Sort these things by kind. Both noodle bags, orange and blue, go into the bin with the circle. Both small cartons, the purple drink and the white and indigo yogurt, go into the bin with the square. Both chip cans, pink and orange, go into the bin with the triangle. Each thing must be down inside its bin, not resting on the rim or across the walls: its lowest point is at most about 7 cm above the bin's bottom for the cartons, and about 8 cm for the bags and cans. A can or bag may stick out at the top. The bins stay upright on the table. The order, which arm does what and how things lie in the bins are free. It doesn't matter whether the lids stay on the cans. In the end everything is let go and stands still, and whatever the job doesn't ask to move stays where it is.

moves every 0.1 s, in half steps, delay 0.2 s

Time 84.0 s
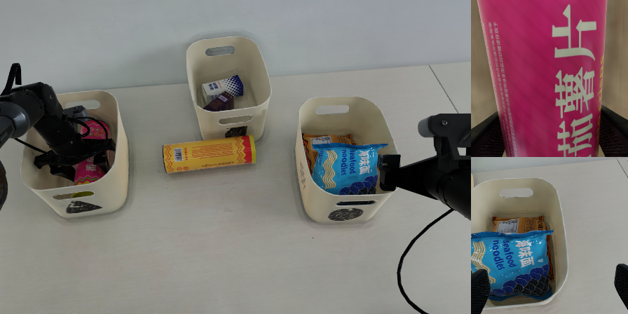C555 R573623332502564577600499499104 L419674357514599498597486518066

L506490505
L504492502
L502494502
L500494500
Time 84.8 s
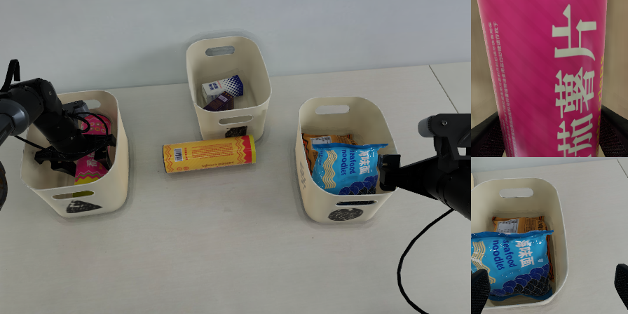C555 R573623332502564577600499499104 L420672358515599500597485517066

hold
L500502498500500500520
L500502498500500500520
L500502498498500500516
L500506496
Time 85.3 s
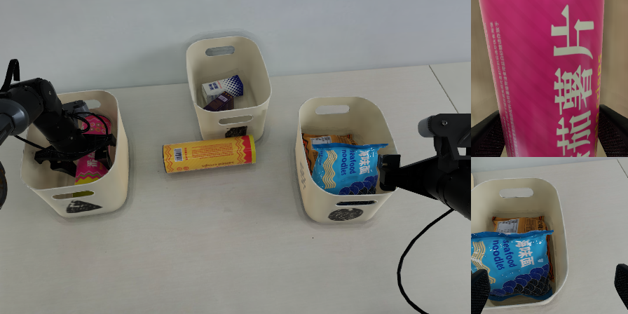C555 R573623332502564577600499499104 L420671359515599500597485517084

L500508496
L498508498
L498508500
L500506500
L500506498
L500506496
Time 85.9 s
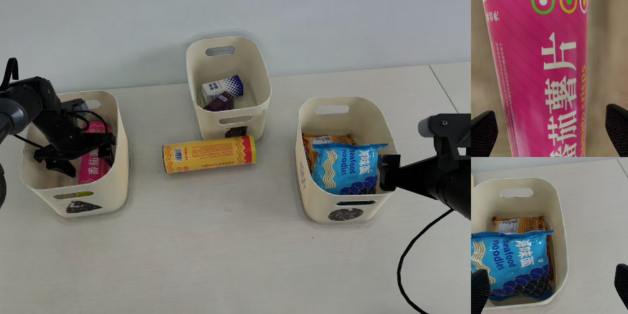C555 R573623332502564577600499499104 L420671359515599501597485517085

L500504498
hold
hold
hold
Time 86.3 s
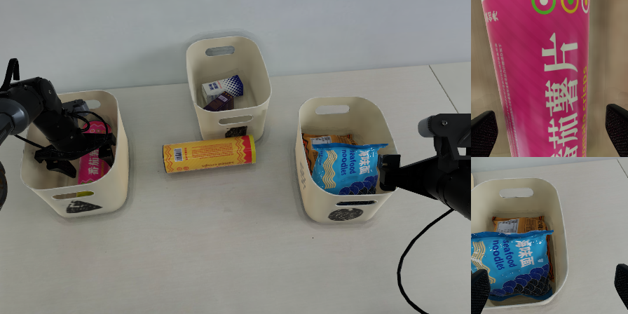C555 R573623332502564577600499499104 L420672359515599500597485517085

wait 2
L498478500506504501500
L498456500510508503500
L500440500512512505500
L500428496514514505500
L504422496516518506500
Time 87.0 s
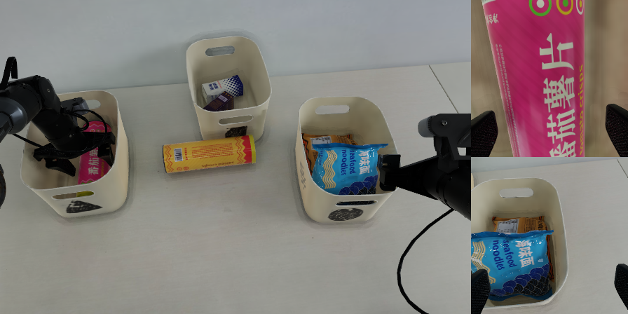C555 R573623332502564577600499499104 L420668359515599503598485514085

L504414496520522506500
L508422497520524506500
L512432497518524506500
L514448497516524506500
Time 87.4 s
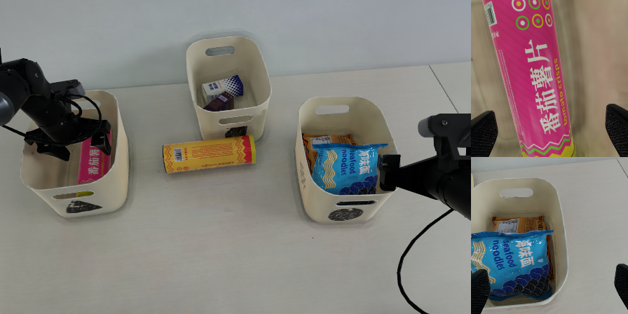C555 R573623332502564577600499499104 L422653360513598513599487501085

L516458498514524503500
L518464500514524503500
L520466500514524501500
L526470503514524499500
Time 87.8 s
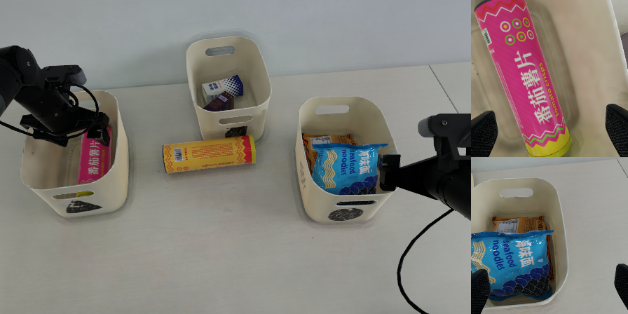C555 R573623332502564577600499499104 L424647361513598517599489488085

L528472505514526499500
L531474507516528500500
L535474510518530500500
L539476514522532500500
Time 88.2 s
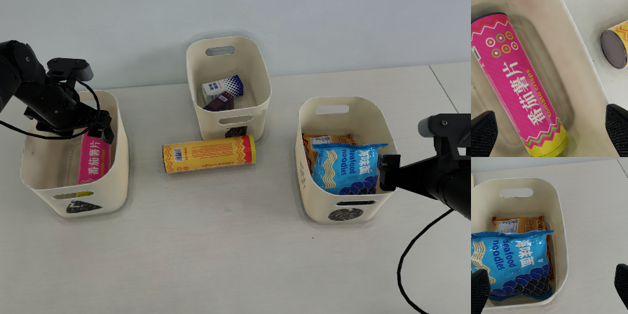C555 R573623332502564577600499499104 L428644361516597520596489474085

L541478514522532500500
L545480515522536500500
L547482513522538500500
L551486513524540500500
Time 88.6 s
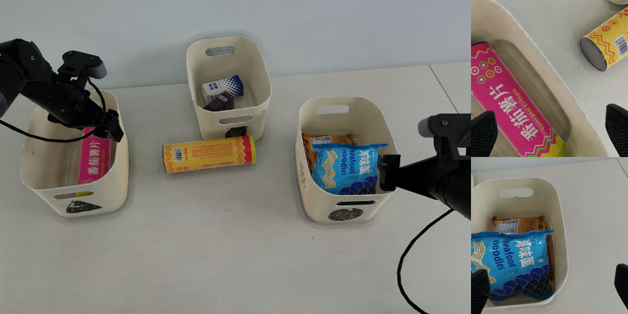C555 R573623332502564577600499499104 L434642363521595525589492456085

L553488511524542500500
L553492511524540502500
L549496509522538502500
L543500508520534502500
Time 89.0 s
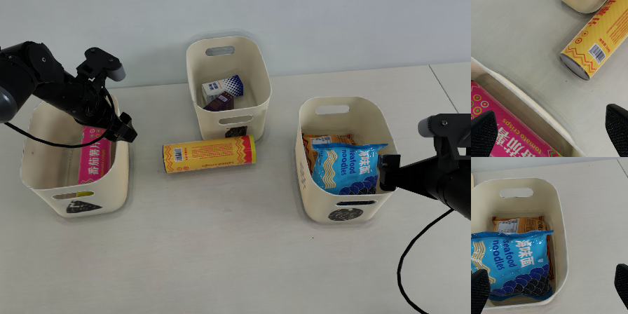C555 R573623332502564577600499499104 L442641364527592529576498435085

L540504506520532502500
L542514506518534502500
L544522506518536504500
L548536505518538506500
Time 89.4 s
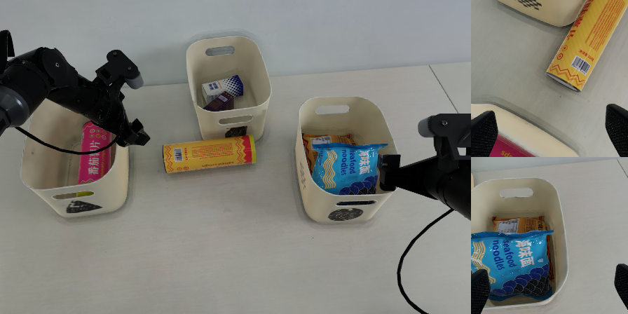C555 R573623332502564577600499499104 L449642365532589531561505421085

L552554505515540508500
L552564503511538507500
L546562503509532507500
L538554502507526507500
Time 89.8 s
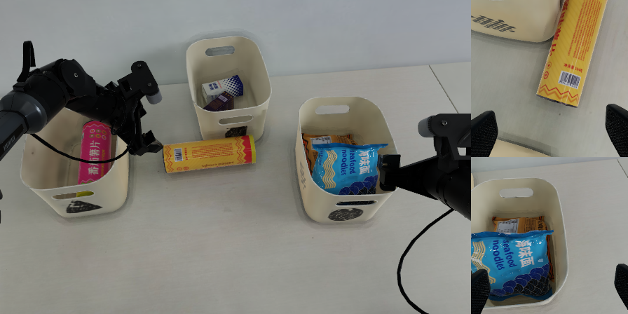C555 R573623332502564577600499499104 L458649366536588530541514410085

L528542503507518507500
L522534504506514505500
L518530504504510504500
L514528503504508504500
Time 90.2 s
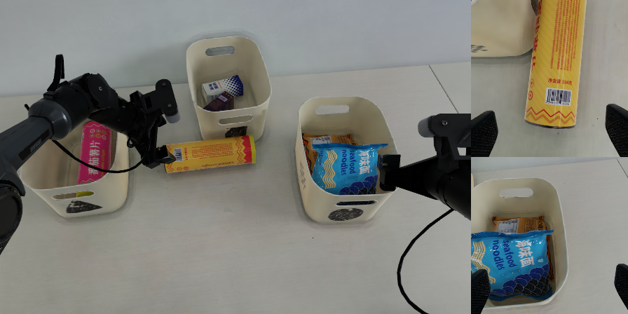C555 R573623332502564577600499499104 L464656366537588528528518406085

L514522505504506504500
L511518507504506502500
L509518507504506502500
L507514509506506503500
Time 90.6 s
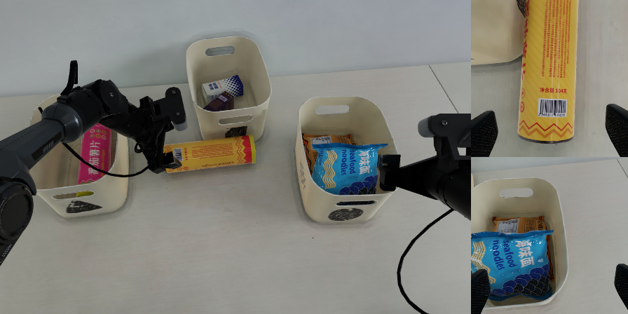C555 R573623332502564577600499499104 L466660365537589526523518404085

L507510511506504503500
L505504511506502503500
L503502510
L499500510
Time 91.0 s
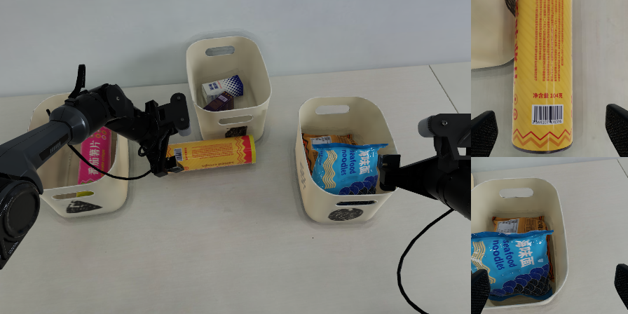C555 R573623332502564577600499499104 L467662365537590525520518404085

L499498510
L497498510
L497498510
L497500506
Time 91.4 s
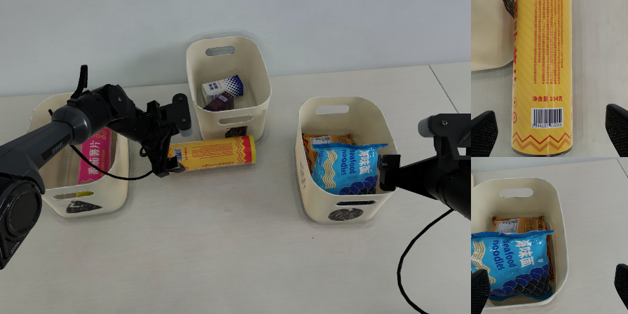C555 R573623332502564577600499499104 L468662365537589525520519404085

hold
hold
hold
hold
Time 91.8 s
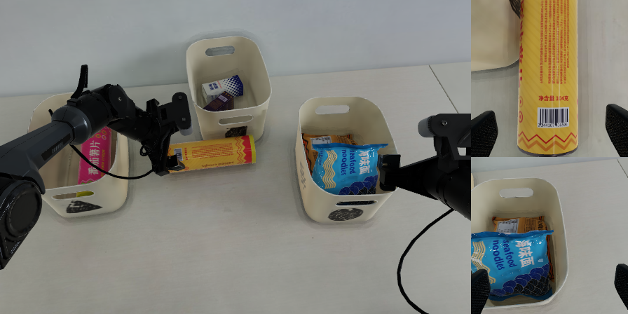C555 R573623332502564577600499499104 L467662366536589527520521404085

hold
L507522507500506500500
L515542516500510500500
L513536515500508500500
L517534514500506498500
L519528516
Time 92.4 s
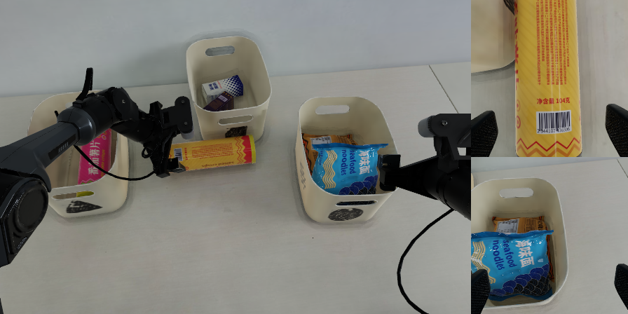C555 R573623332502564577600499499104 L468668367536590525515521403085

L520526518
L517520514500502496500
L513516511
L513512511
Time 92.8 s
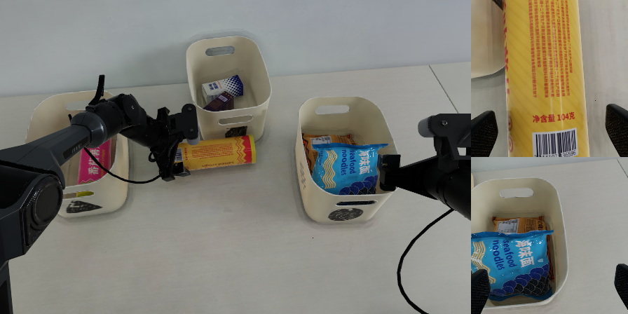C555 R573623332502564577600499499104 L470673369537590524513520403085

L513512509
L513510509
L511510509
L511510509
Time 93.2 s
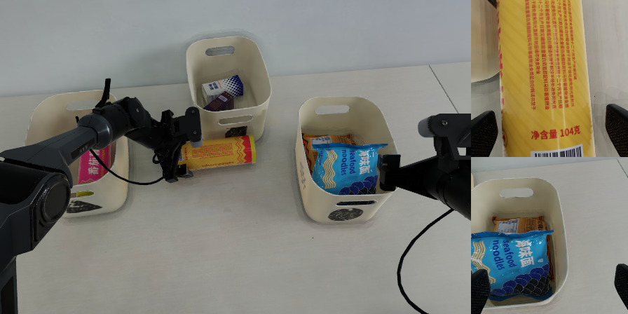C555 R573623332502564577600499499104 L472676370537590524512520403085

L511508507
L509502507502498498460
L508498505502498498460
L506494505500498496460
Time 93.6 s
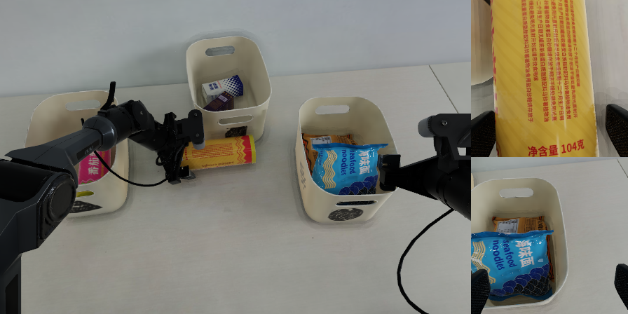C555 R573623332502564577600499499104 L473678371537590524512521403070

L504496502500498496460
L504496502500498498460
L504496502500498498460
L504496502500498498460
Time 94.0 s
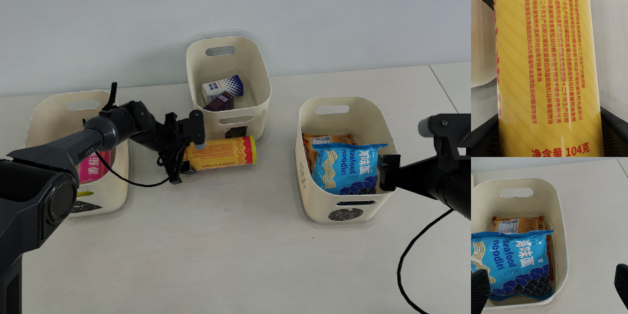C555 R573623332502564577600499499104 L473678371537590524512521403061

L502496502
L502496502
L502496502
L502496502
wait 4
L496468476496498496490
L493440451493498491490
L488416435489494487490
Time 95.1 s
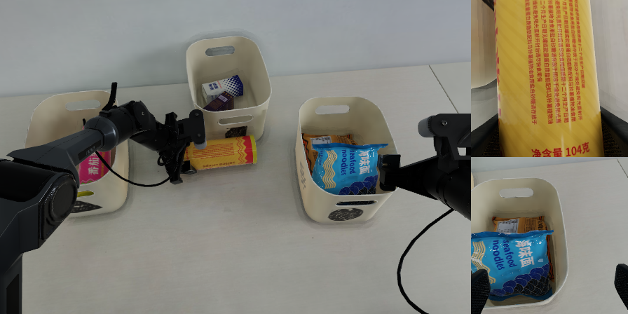C555 R573623332502564577600499499104 L473678371538589524513521403061

L487402430487494485490
L483394432488488483490
L479390432486484480490
L472384435486476482490
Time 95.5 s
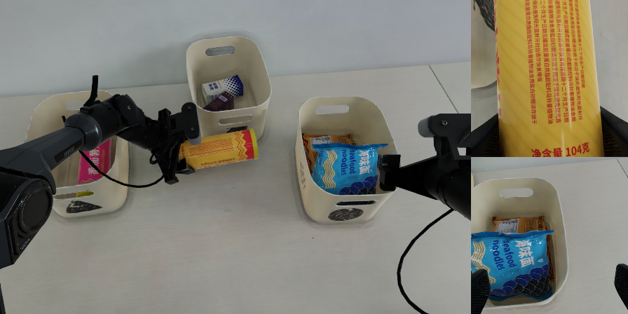C555 R573623332502564577600499499104 L473663362544587522519516403061

L468380438485470484490
L474420457489478491490
L483462472492490495490
L488496483494498501490
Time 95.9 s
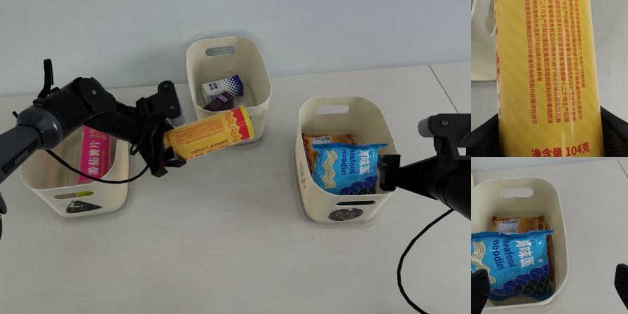C555 R573623332502564577600499499104 L470643354549584525534508406061

L487506487
L489504487
L489504487
L491502491
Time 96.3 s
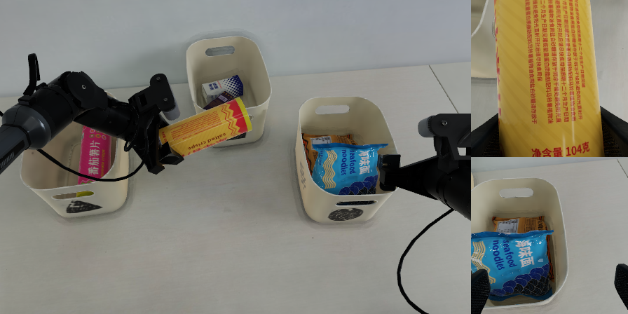C555 R573623332502564577600499499104 L469643353549584524535506406061

L494500495
L496498498
hold
hold
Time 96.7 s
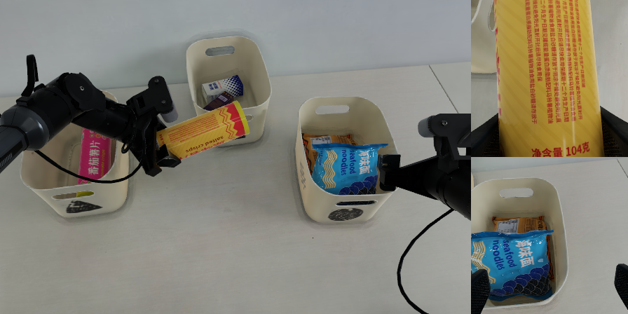C555 R573623332502564577600499499104 L468643352548585523535506406061

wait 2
L483476504502490496490
L465452511505480494490
L452442513505468494490
L450442513503462494490
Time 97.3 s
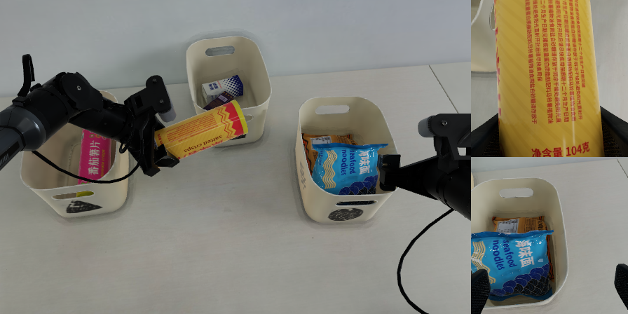C555 R573623332502564577600499499104 L465639352548584527540506409061

L455458510498458496490
L455474508496458498490
L455486510496456500490
L455490512496456500490
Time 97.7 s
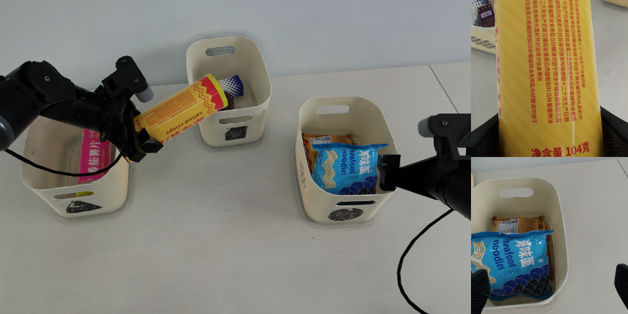C555 R573623332502564577600499499104 L458632352544583534557504418061

L452494515498456500490
L450494515498456500490
L448496515498456500490
L446498515498454500490
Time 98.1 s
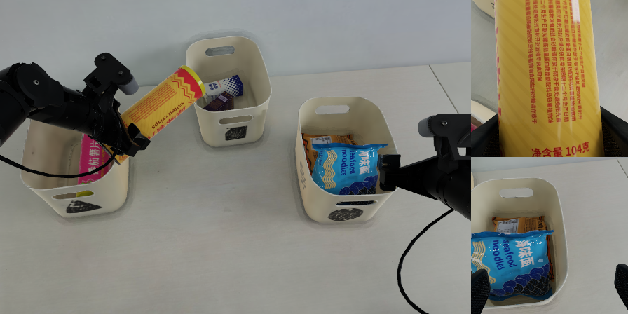C555 R573623332502564577600499499104 L451632352534586539574501433061

L444500515500454500490
L442500514502454500490
L442500512504454498490
L440498512504454498490
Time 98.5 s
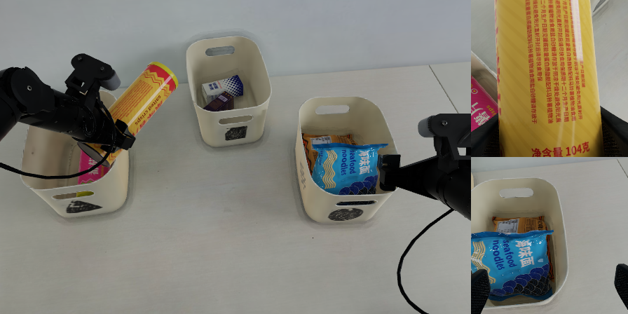C555 R573623332502564577600499499104 L441633352522588543590499456061

L439498512504454498490
L439498512506454499490
L439504512506456499490
L441508510506456499490
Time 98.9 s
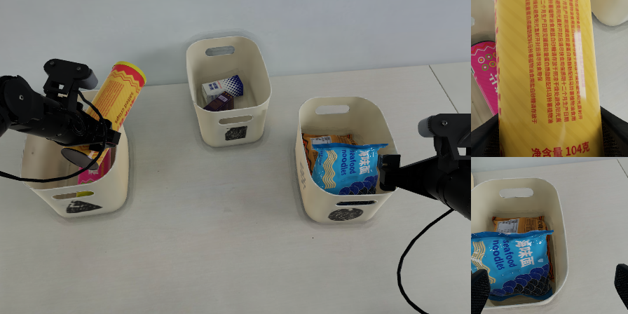C555 R573623332502564577600499499104 L432634351512588545598497480061

L445518511502462500490
L449526509500466500490
L457536510500472500490
L461548510496476500490
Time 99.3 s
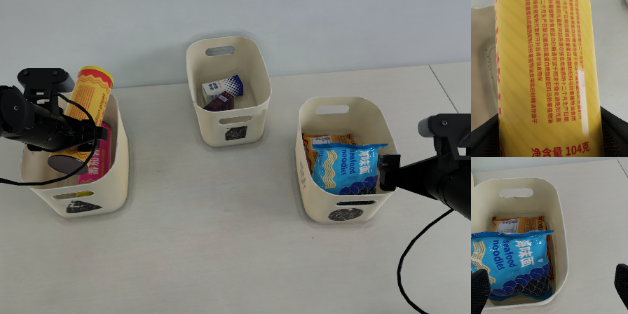C555 R573623332502564577600499499104 L425637350503589545600496500061

L467558513494482501490
L471562513492484501490
L480542514496490502490
L484540515498492502490
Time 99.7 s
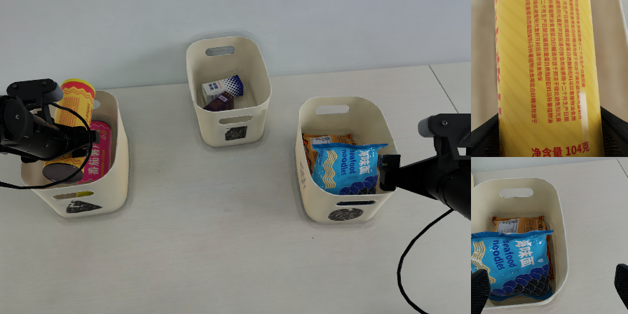C555 R573623332502564577600499499104 L419645350498592540599496513061

L486538515500494502490
L486540515498494502490
L488530515
L490526515
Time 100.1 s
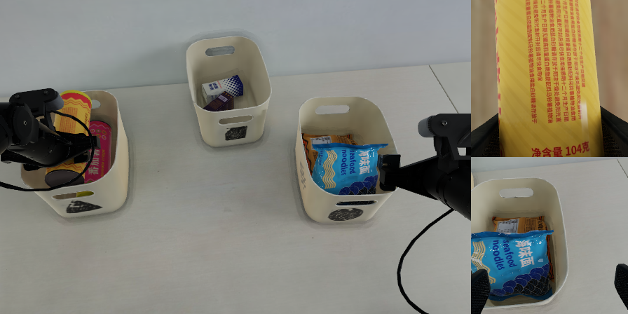C555 R573623332502564577600499499104 L417651350497593537598496517061

L492522515502498504490
L492524515
L493526513500498502490
L495526514
